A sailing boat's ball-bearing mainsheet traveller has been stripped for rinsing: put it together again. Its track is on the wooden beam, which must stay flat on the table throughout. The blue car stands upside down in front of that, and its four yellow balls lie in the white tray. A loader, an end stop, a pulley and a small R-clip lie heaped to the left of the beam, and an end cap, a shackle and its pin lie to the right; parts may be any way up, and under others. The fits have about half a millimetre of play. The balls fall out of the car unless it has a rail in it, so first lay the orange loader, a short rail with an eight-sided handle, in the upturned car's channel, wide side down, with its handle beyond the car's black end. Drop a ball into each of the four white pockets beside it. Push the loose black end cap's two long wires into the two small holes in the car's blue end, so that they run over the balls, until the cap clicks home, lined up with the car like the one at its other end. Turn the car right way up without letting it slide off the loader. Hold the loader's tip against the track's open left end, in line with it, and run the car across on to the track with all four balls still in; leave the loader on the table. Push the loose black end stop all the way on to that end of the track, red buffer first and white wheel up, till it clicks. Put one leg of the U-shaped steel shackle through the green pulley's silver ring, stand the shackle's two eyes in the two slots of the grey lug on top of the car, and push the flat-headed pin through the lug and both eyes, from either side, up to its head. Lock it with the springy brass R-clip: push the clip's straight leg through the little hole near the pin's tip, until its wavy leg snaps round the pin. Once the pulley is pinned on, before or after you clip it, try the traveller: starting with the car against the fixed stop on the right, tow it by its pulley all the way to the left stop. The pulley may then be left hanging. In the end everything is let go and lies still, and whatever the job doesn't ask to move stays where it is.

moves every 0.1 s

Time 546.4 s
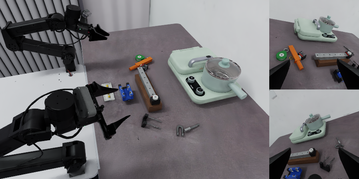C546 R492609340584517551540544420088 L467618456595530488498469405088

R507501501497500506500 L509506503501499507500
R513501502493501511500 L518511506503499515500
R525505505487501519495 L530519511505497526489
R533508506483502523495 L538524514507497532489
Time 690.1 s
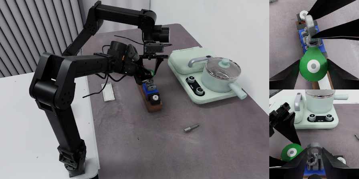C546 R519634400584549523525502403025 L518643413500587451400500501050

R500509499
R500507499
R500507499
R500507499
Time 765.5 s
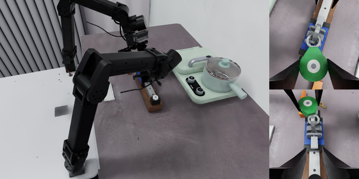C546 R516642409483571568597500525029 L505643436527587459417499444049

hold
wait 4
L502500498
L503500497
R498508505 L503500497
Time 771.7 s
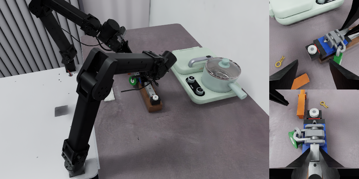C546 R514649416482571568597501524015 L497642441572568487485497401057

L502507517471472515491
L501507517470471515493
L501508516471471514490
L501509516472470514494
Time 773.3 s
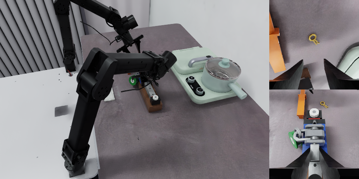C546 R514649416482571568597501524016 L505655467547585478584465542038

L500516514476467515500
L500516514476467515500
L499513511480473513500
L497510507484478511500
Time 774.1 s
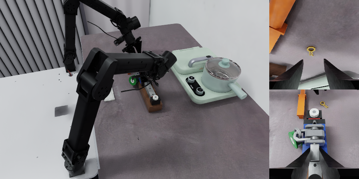C546 R514649416482571568597501524016 L508660474544585472558497581038

L495504498499501503500
L494504498
L496502498
L498501499
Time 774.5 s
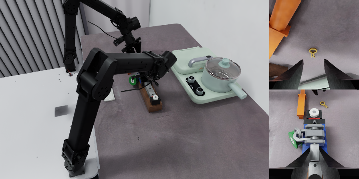C546 R514649416482571568597501524016 L507660473542586471558499581038

hold
hold
hold
hold
L503509497
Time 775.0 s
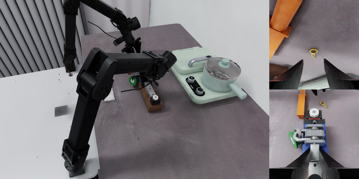C546 R514649416482571568597501524016 L507661473542586471559499581038

L507517494
L509520494
L509518494
L507514497
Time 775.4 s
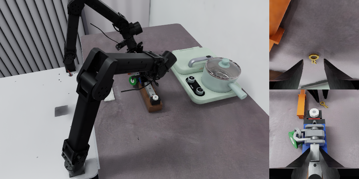C546 R514649416482571568597501524016 L509667471541586470559499580038

L505512498
L502507500
L501504500
L500502501501499500470
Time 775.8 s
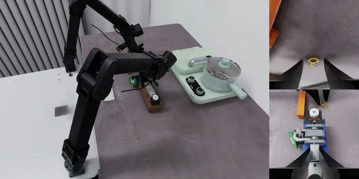C546 R514649416482571568597501524016 L511669470542586470559499581032

L499502501501499500470
L499502501501499501482
L499502501501499501490
L499502500501499501490
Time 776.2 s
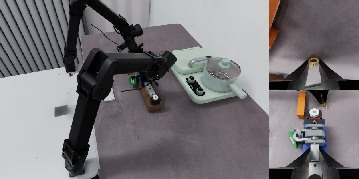C546 R514649416482571568597501525016 L511669470542586470559499581019

L499501500501499501490
hold
L498501500
L499501500
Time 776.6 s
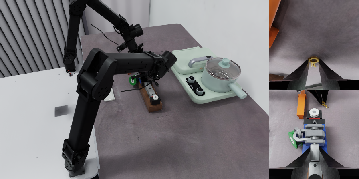C546 R514649416482571568597501525016 L511669470542586471558498581019

L499501500
hold
L500492501
L500483501
L501472497501507495490
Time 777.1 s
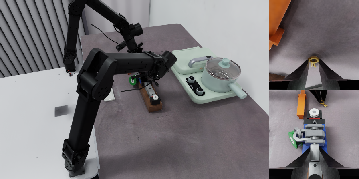C546 R514649416482571568597501525016 L510667471540587473559498581019

L504465493503514490490
L504467487505524486490
L503470484507531483490
L503472482509536480490
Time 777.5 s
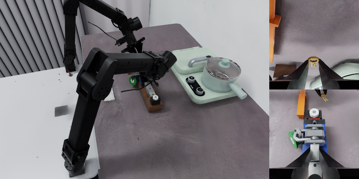C546 R514649416482571568597501525016 L509657467544583467577483561019

L504472482511539478490
L504472481511540477490
L504472481511540477490
L504472481511540476490
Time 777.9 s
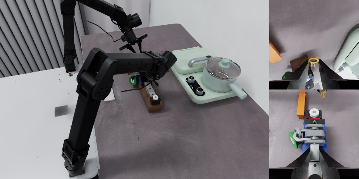C546 R514649416482571568597501525016 L509649460546578457589457517019

L503472480512540476490
L503474480512540475490
L503475481511539474490
L503477481511538473490
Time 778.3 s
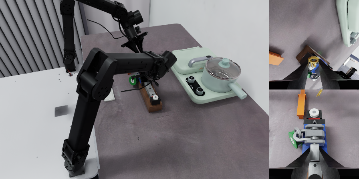C546 R514649416482571568597501525016 L509642454543573447572437471019

L503479481511538472490
L503481480511537471490
L503482481510536469490
L504483481509535468490
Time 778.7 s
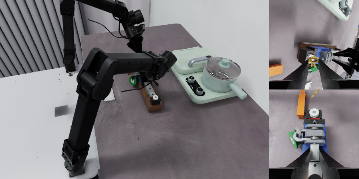C546 R514649416482571568597501525016 L508639448539569439530427438019

L505482481509535467490
L505484481509535465490
L504486480508534465490
L504488481507534464490
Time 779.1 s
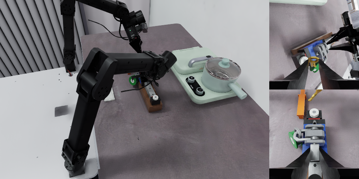C546 R514649416482571568597501525016 L508637442536563431477434428019

L503490480506534464490
L503490480505533463490
L503488480505533463490
L504488481505532463490
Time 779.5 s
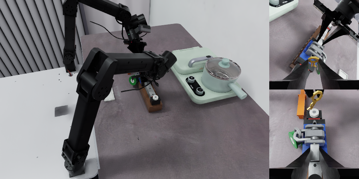C546 R514649416482571568597501525016 L508637436531557424430459441019

L503489481504532464490
L501491482503530466490
L500492482503529468490
L501496487501520477490
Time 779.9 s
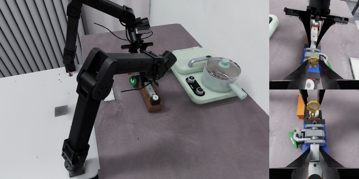C546 R514649416482571568597501525016 L509638431523554419405492468019

L501499492498511486490
L501497496496505493490
L502494497496502496490
L502493498496502497490
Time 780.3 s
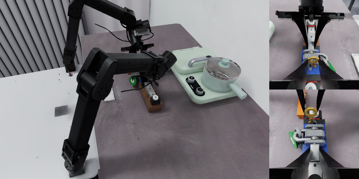C546 R514649416482571568597501525016 L509639430521553418403498474019

L502493498496501497490
L502493498497501497490
L502492498497501497490
L501493499497501498490
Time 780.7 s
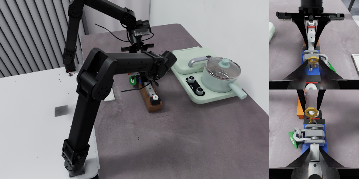C546 R514649416482571568597501525016 L509639430521552417403499475019

L501494499498501498490
L501496499
L500498499
hold
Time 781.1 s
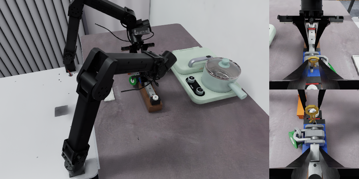C546 R514649416482571568597501525016 L509638430521551416403500475019

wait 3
L500501500
L500502500
L500503501501500499490
L500504501
L500506501
L500508501501500499490
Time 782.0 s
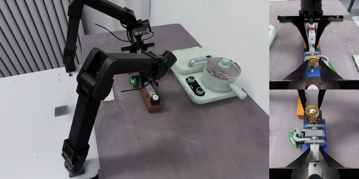C546 R514649416482571568597501525016 L509638430522550416403501476019

L500509501
L500510501
L500510501
L500511501
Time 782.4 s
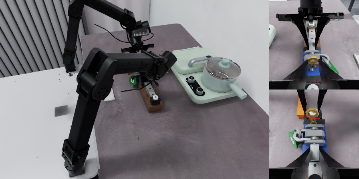C546 R514649416482571568597501525016 L509640430522550416403503476019

L500512500
L501512500
L501511501
L501510501
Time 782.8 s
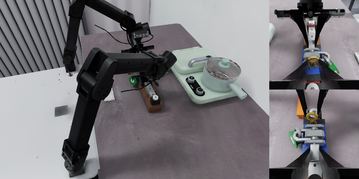C546 R514649416482571568597501524016 L509642430522550416403502476019

L501508501
L501506501
L501506501
L501505501
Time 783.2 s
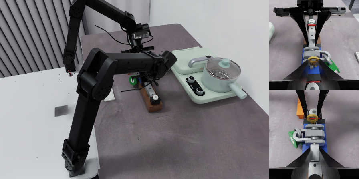C546 R514649416482571568597501524016 L509643430522550416403502476019

L501504501
L500503501
L500503501
hold
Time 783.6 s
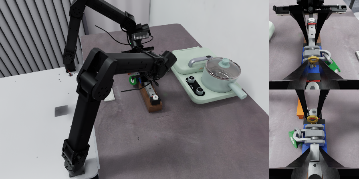C546 R514649416482571568597501524016 L509644430522551417403502476019

hold
hold
R500501500501500500514 L500500500501500500515
R500501500501500500514 L500500500501500500515
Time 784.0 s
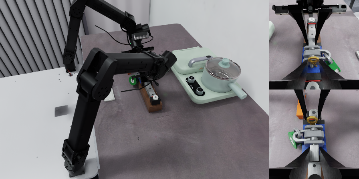C546 R515648416483570569597500525022 L510644430522551417403502475026

R501496495500500500510 L499496505500500500512
R500494487 L498490508
R501487478 L494486515500500500500
R501482474 L490485519500499501500
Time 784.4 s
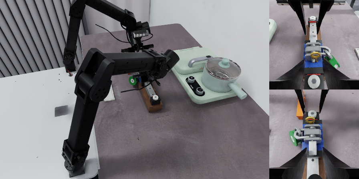C546 R516644412484570570597499524028 L509642435523553418403502475033

R497477461498500502512 L478481526503496502505
R491475450498499502512 L469479533506494504505
R489479453498499502513 L465478535508493504507
R489486463498499502507 L465482534508492505505
